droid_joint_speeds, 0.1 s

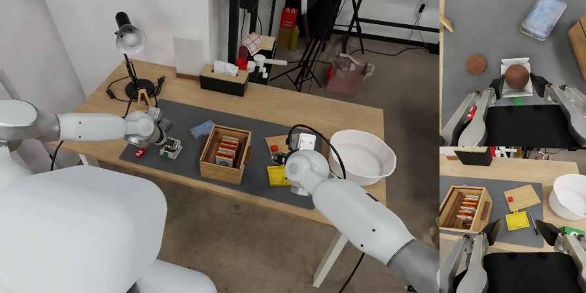R joints 61 26 -94 113 131 -26 43, 586 -236 194, 66 8 -74, 12 -99 -1, 75. L joints -47 -50 103 -86 -136 23 -27, 651 234 31, 47 -5 -88, -10 -99 0, 53. Camera -74 -188 968, 63 18 -75, 28 -96 0

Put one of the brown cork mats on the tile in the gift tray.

[0.00, 0.00, 0.00, 0.00, 0.00, 0.00, 0.00, 0.25, 0.00, 0.00, 0.00, 0.00, 0.00, 0.00, 0.00, 0.83]
